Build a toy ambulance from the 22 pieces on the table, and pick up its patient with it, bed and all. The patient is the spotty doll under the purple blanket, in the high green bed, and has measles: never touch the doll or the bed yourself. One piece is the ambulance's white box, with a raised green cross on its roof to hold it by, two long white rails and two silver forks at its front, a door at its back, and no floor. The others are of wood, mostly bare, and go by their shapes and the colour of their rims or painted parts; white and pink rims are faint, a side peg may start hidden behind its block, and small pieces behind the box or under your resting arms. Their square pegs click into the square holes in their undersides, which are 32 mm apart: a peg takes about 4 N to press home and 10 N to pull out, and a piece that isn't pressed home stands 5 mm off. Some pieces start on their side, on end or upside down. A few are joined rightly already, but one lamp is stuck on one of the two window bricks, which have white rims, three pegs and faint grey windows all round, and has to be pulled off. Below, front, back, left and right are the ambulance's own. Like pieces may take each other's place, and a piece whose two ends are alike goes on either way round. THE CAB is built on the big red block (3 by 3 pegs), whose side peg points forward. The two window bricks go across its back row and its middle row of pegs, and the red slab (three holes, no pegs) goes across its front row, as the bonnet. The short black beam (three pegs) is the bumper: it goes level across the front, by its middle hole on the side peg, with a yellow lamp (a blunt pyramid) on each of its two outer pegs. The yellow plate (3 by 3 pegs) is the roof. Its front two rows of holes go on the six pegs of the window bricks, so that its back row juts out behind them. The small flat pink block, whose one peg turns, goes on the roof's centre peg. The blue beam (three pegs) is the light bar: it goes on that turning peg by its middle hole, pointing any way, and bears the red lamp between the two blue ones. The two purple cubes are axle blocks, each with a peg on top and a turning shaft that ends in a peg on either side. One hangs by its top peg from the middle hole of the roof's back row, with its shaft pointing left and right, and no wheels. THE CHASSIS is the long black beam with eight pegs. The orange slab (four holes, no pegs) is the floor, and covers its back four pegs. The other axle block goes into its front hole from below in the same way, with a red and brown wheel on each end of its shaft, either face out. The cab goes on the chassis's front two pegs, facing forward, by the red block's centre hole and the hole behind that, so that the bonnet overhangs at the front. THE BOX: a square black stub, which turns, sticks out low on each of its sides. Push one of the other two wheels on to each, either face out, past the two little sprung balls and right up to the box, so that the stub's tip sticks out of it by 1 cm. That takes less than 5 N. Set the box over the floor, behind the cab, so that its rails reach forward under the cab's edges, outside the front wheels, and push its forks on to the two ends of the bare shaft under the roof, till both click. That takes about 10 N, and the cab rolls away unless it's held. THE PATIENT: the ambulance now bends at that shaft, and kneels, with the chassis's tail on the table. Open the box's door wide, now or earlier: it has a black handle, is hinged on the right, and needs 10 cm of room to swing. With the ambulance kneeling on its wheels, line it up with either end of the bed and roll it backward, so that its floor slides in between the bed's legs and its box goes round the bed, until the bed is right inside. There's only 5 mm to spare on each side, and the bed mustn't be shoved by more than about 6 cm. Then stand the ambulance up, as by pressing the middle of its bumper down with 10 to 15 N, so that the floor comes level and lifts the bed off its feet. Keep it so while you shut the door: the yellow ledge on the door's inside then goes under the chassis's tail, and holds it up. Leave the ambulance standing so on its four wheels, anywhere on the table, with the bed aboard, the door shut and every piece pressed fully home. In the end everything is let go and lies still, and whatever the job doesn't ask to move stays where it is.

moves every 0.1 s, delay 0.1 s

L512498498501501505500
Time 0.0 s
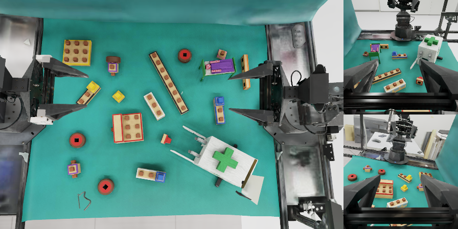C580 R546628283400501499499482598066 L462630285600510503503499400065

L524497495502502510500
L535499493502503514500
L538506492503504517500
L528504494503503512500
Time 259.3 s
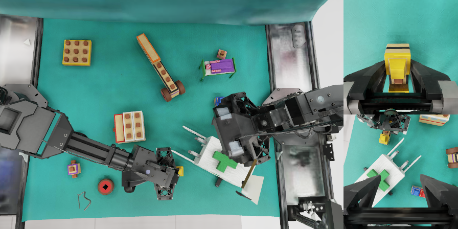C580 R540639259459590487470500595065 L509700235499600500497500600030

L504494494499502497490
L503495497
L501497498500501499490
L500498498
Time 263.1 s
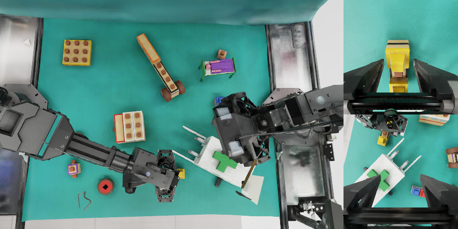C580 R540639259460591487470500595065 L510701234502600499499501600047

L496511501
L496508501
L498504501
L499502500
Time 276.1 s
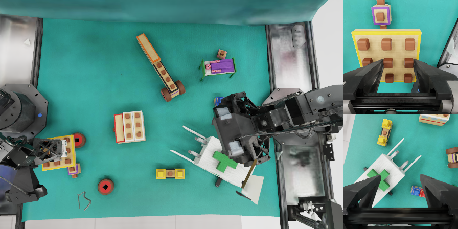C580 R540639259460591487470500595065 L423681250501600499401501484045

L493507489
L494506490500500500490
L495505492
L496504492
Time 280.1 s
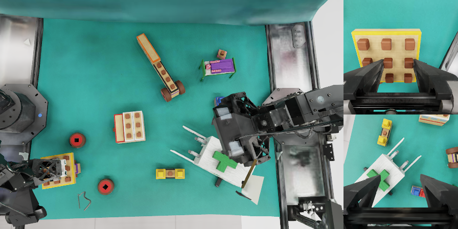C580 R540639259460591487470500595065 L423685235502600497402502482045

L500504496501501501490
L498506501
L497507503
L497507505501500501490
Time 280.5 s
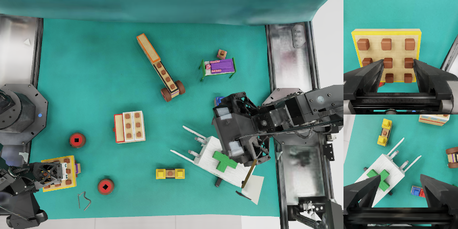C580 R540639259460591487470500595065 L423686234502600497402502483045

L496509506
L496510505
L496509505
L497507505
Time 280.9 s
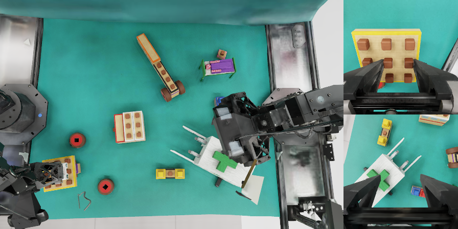C580 R540639259460591487470500595065 L423687234502600497402502483045

L496505505
L496504505
L496504505
L497504504
L497504504
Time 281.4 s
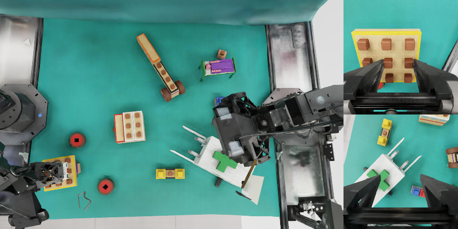C580 R540639259460591487470500595065 L423688235502600498402501483045

L498502503
L499501502
hold
hold
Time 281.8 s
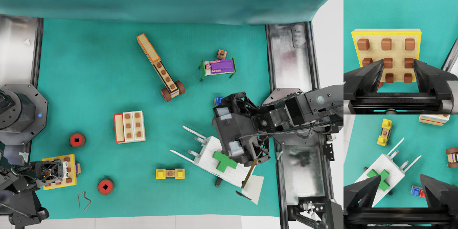C580 R540639259460591487470500595065 L422689236501600499401501483045

L500499500
L500498500
L500499499
L500501500
L500502500
L501502500
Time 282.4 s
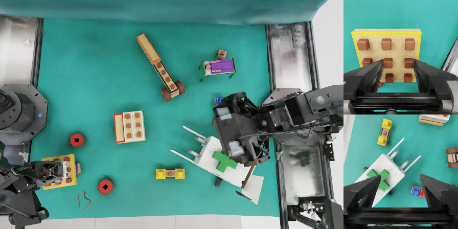C580 R540639259460591487470500595065 L422689236501600498401501483045

L500502500
L499503500
L500503500
L500503500
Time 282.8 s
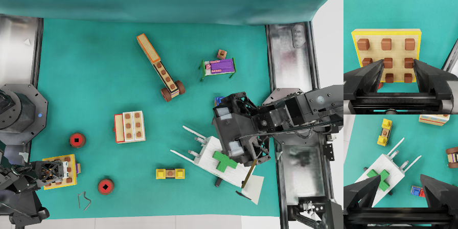C580 R540639259460591487470500595065 L422689235501600498401501483045

L500503501
L500502500
L500503500
L500504500
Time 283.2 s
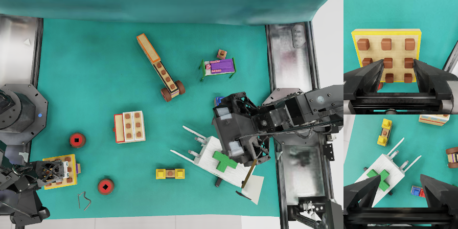C580 R540639259460591487470500595065 L422690235501600498401501483045

L500504500
L500504500
L499504501
L499504501
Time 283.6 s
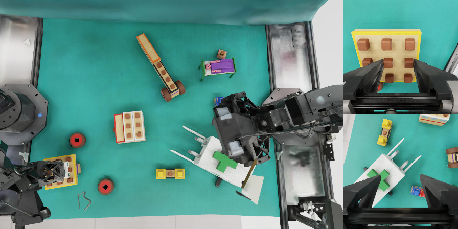C580 R540639259460591487470500595065 L422691235501600498401501483045

L499505502501500501490
L497505503
L497505504
L496505504502500502490
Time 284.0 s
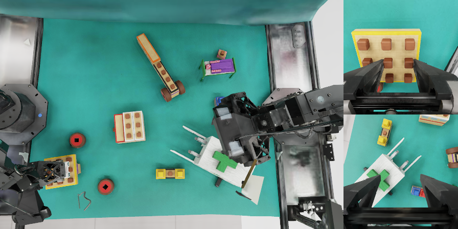C580 R540639259460591487470500595065 L422692235501600498401501484045

L496506505502500502490
L496506505502500502490
L500500500500500500490
L500500500
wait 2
L504488498499500499490
L509474495498500498490
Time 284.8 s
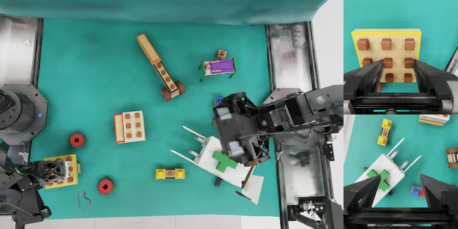C580 R540639259460591487470500595065 L422692236501600499401500484045

L519465493496500496490
L529462493495500495490
L540462497495500494490
L548462500495500493490
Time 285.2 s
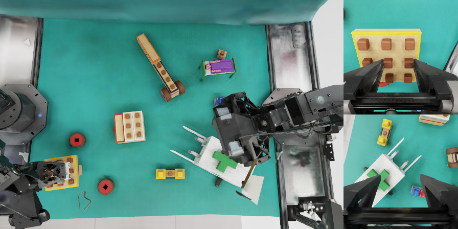C580 R540639259460591487470500595065 L427683235503600497401502485045

L553461504495500492490
L554459507495499491490
L553458513496499491490
L552459517497499491490
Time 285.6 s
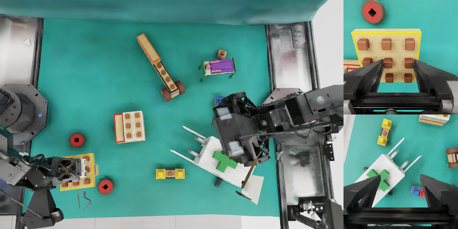C580 R540639259460591487470500595065 L446670238511599491401510486045

L548469520499500493490
L544478521501499496490
L538484520
L537490521502499499490
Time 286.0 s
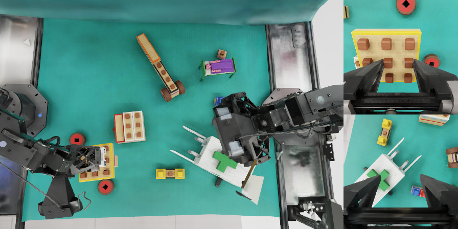C580 R540639259460591487470500595065 L460663246515599492402514487045

L537496523502500501490
L536499524503500502490
L535500527502499502490
L533501528502499502490
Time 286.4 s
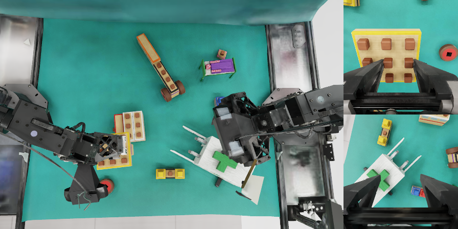C580 R540639259460591487470500595065 L471665254511599496401510488045

L531502529502499502490
L530504530502499502490
L528506530501500502490
L525506529501500502490
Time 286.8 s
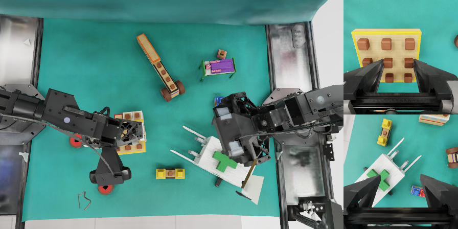C580 R540639259460591487470500595065 L480669264505600499401505489045

L517500518
L513502512
L511505510500499499490
L511506510
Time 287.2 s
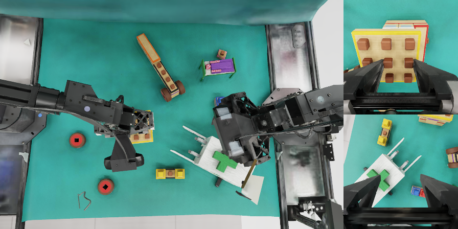C580 R540639259460591487470500595065 L483672269502600500401502489045

L510504510500499499490
L510502509
L508498505
L506497502
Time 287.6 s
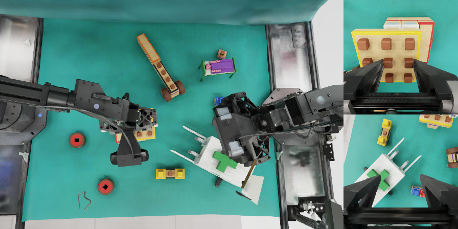C580 R540639259460591487470500595065 L485677272500600500401500489045

L504497502500500498490
L501499502500500499490
L500501502
L498502502500499500490
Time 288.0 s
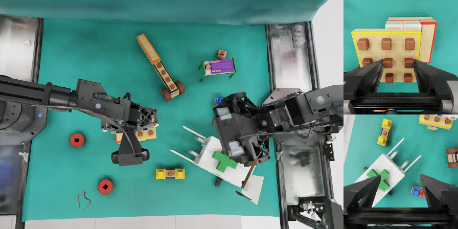C580 R540639259460591487470500595065 L485678272501600500401501489045

L499501502
L500498502
L500497501
L501496502
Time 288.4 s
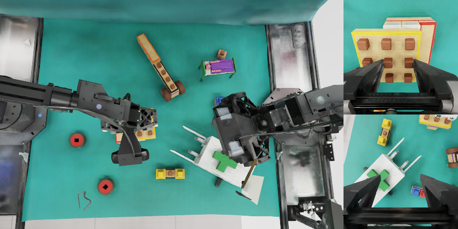C580 R540639259460591487470500595065 L485679273500600500401500489045

L501496501
L501496502
L501496502
L501496501
L501496500
L501497500
L500497499
L501497500
L500497500
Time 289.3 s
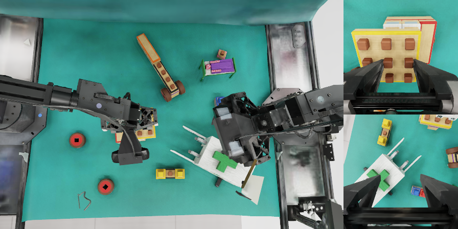C580 R540639259460591487470500595065 L485679273500600500401500489045

L501498500
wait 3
L499497501
L497495500499499498490
L497498500
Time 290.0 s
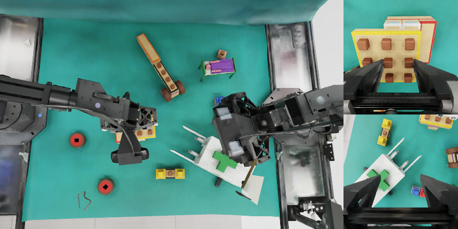C580 R540639259460591487470500595065 L485677273501600500401501488045

L497505500499499500490
L497510500500500502490
L497511499
L497513499500500503490
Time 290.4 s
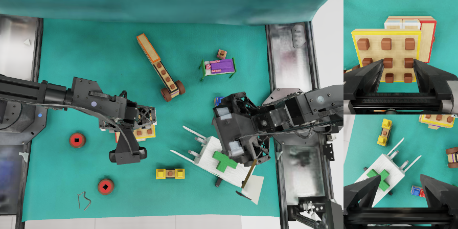C580 R540639259460591487470500595065 L484677273503600500401503488045

L497513499
L497513499500500503490
L497511499
L497510499
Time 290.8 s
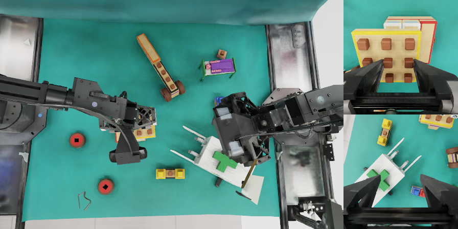C580 R540639259460591487470500595065 L484678273503600500401503488045

L497510499
L497510500
L498507499
L499504499
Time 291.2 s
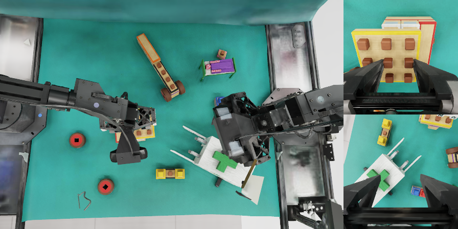C580 R540639259460591487470500595065 L484680273501600500401501488045

L499502499
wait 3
L499500500
L497501499500500502490
L498501499
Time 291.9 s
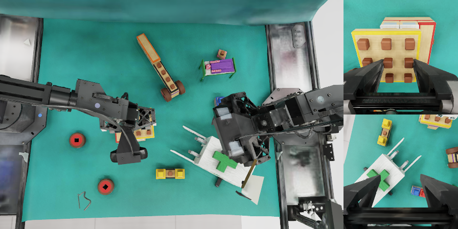C580 R540639259460591487470500595065 L483681273500600500401500488045

L498501499
L499502500
hold
L500503500
L500503500
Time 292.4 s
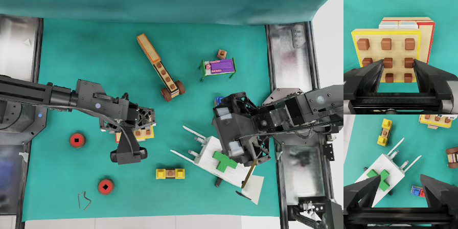C580 R540639259460591487470500595065 L483681273499600500401499488045

L499503500
L500502500
L500503500
L500504500
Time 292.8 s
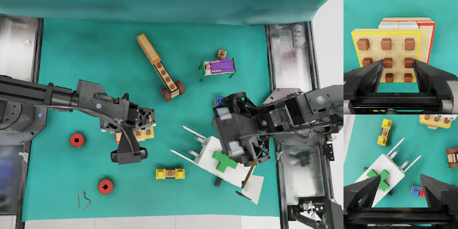C580 R540639259460591487470500595065 L483682273499600499401499488045

L499504500
L500503500
L499504500
L500503500
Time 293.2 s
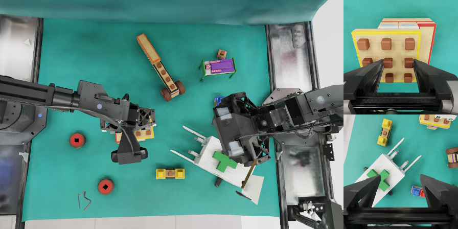C580 R540639259460591487470500595065 L483683273499600499401499488045

L499504500
L497506501
L500500500
L500500500
hold
